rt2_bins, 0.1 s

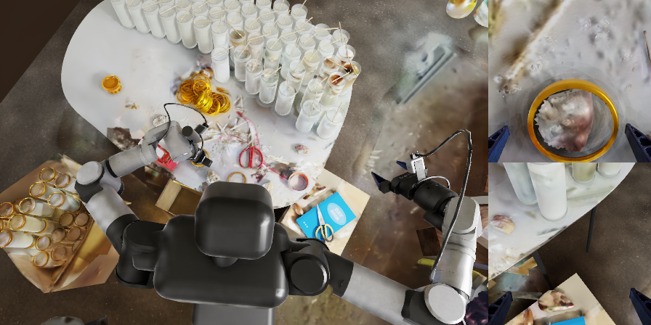R 331 -527 191, 71 37 -60, 45 -89 -2, 103. L 385 168 27, 22 -11 -97, -46 -89 0, 103. Camera -7 -45 1110, 33 2 -94, 7 -100 1

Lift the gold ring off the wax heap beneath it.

0 128 128 128 128 128 128 0 128 128 128 128 128 128 99
